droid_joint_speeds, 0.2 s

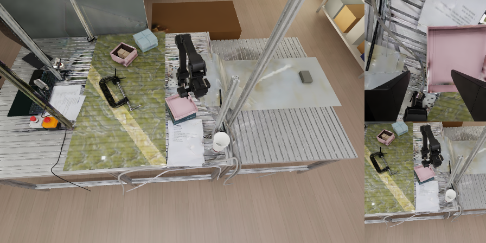R joints 15 86 84 -87 2 -10, -61 245 207, 3 3 -100, 91 42 4, 69. Camera 2 865 1084, 0 -45 -89, -100 0 0

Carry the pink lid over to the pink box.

[0.00, 0.04, -0.66, 0.57, -0.01, -0.12, 0.20]
